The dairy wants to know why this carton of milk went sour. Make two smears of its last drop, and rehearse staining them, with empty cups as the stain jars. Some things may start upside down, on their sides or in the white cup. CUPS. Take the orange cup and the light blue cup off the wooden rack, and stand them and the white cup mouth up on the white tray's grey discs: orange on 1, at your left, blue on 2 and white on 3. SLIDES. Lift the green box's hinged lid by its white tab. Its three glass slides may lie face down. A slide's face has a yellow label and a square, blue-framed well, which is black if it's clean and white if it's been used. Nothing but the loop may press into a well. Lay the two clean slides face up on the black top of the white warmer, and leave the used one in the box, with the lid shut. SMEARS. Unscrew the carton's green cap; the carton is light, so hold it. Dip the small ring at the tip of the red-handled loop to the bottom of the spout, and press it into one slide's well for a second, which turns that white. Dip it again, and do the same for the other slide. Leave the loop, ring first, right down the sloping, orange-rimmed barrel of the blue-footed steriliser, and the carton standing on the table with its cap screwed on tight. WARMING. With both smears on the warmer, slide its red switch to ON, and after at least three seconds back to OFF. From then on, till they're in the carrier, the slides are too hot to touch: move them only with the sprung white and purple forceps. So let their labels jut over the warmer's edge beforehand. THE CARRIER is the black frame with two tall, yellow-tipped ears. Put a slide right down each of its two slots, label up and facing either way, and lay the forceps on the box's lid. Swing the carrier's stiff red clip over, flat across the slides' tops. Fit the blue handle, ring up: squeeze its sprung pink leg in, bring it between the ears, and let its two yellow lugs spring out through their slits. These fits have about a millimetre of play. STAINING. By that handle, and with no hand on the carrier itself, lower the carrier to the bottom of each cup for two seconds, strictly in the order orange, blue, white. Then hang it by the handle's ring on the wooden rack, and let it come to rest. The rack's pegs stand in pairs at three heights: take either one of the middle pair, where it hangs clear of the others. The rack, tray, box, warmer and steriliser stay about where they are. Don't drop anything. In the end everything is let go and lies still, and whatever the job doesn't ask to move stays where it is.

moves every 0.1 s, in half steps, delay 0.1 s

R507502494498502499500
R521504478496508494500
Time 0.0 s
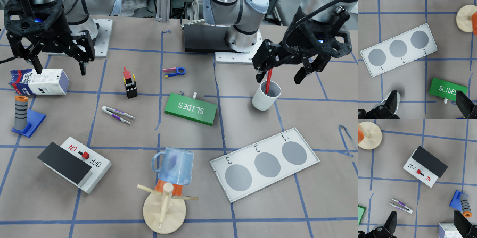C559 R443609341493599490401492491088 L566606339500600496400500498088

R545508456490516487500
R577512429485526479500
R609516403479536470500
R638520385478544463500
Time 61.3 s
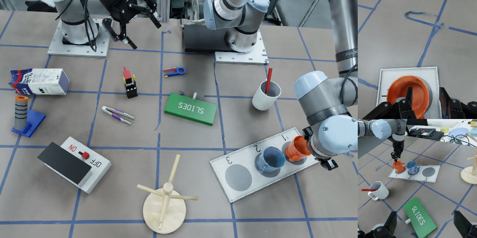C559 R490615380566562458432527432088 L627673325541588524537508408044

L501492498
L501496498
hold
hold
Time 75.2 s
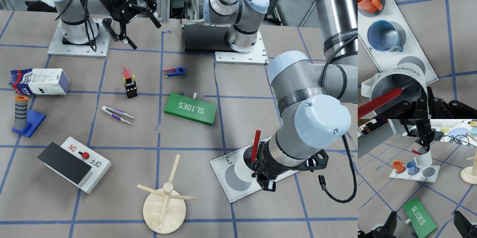C559 R490615380566562458432527432088 L565656299502600501489501401004

L502540501
L502542501
L502542501
L504542501
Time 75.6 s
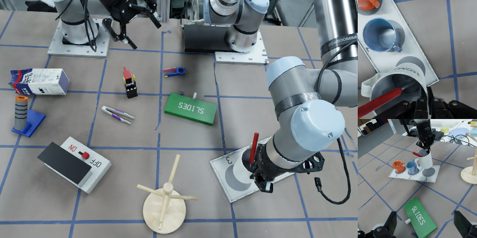C559 R490615380566562458432527432088 L566660299501600501488501401004

L504540501501502503496
L504538501
L502534501
L502532501
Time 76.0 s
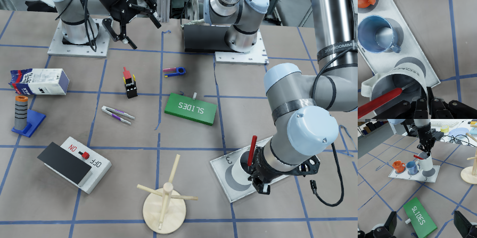C559 R490615380566562458432527432088 L566665299501600501488501401004

L502528501
L502526501
L502524501
L502518501
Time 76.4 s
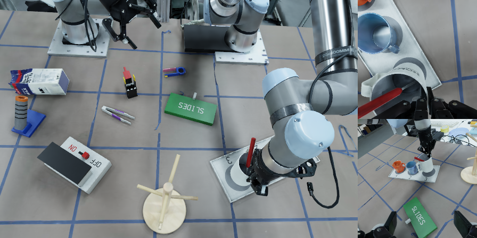C559 R490615380566562458432527432088 L566668299500600501487501401004

L502518501
L502516501
L501516503
L501514503
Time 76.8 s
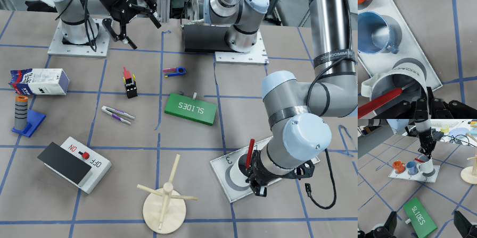C559 R490615380566562458432527432088 L566670299500600501487501401004

L501514503
L502512501
L502512501
L502512501
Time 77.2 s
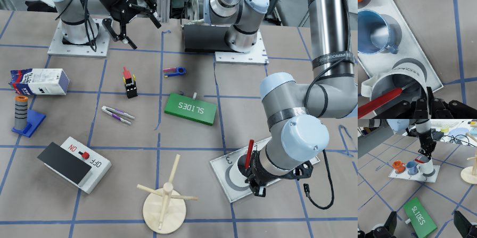C559 R490615380566562458432527432088 L566671299500600501487501401004

L502510501
L502510501
L502510501
L502510501
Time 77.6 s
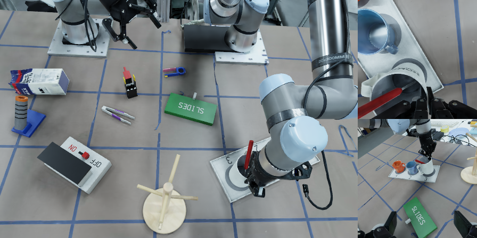C559 R490615380566562458432527432088 L566672299500600501487501401004

L502510501
L502510501
L502512501
L502510501
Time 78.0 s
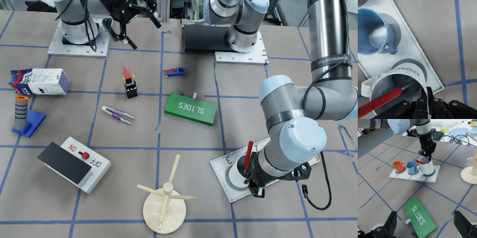C559 R490615380566562458432527432088 L566673299500600501487501401004

L501508503
L501506503
L501504503
hold
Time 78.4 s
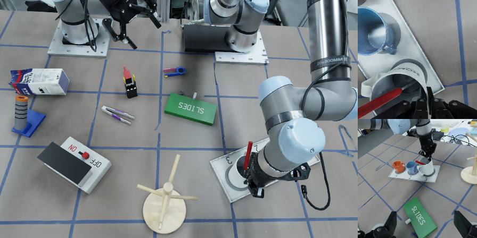C559 R490615380566562458432527432088 L566674299500600501487501401004

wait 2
L500500500499500502532
L500500500499500502532
L501500498499500502532
L501498498500500500532
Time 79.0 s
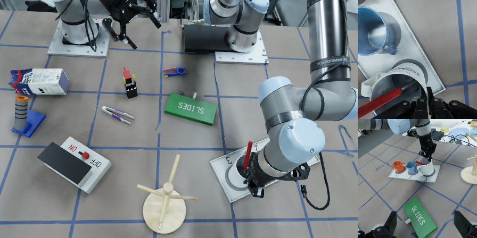C559 R490615380566562458432527432088 L566675299500600501487501401012

L501498498500500500524
L500498500500500500506
hold
hold
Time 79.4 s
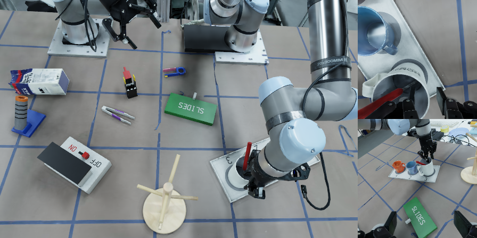C559 R490615380566562458432527432088 L566674299499600501487501401036

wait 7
L500488500
L500476500
L500470500
L500462500
L500458500
L500454500
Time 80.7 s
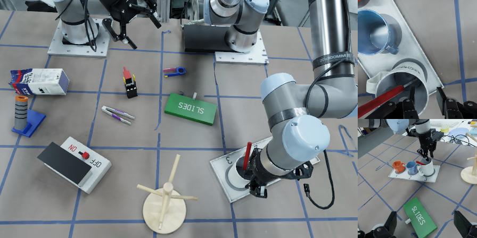C559 R490615380566562458432527432088 L566671299499600501487501401036

L500452500
L500458500
L500458500
L500458500
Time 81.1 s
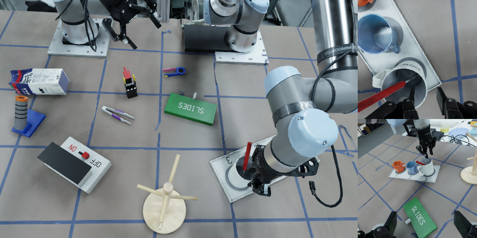C559 R490615380566562458432527432088 L566665299499600501487501401036

L500466500
L500474500
L500484500
L500492500
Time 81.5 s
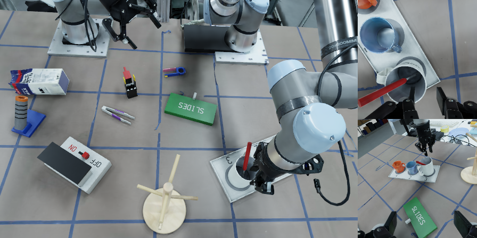C559 R490615380566562458432527432088 L566661299499600501487501401036

hold
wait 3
L497500503500504500500
L488502515498510499500
L473504530498522499500
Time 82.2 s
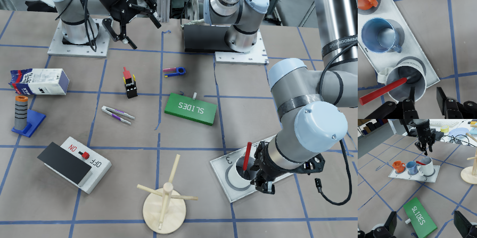C559 R490615380566562458432527432088 L566660299499600501487501401036

L456508551496536500500
L438512575494552500500
L424516599494566500500
L412522624492580499500
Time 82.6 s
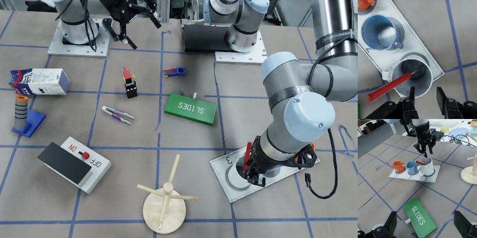C559 R490615380566562458432527432088 L562661305500600500474499403036

L405526647490590498500
L402532668490598498500
L402536687489606496500
L407540702487610495500
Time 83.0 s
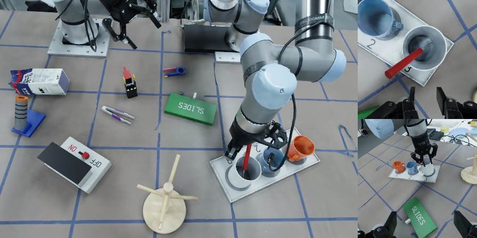C559 R490615380566562458432527432088 L551663321499600496442496419036

L413544715488614493500
L423548721486614492500
L433550725486612492500
L445552721486608492500
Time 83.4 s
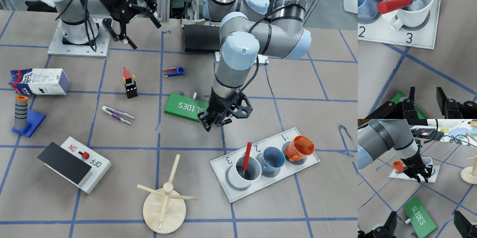C559 R490615380566562458432527432088 L540668345499600491411495454036

L456552715487602490500
L467552702488596491500
L477548684488586491500
L484544659490574492500
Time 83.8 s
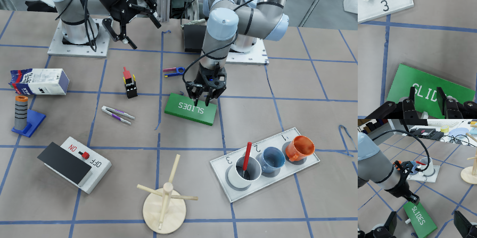C559 R490615380566562458432527432088 L534674371497599486400496496036

L490536629491560494500
L495528595495542496500
L497518561497528497500
L499512536499516497500
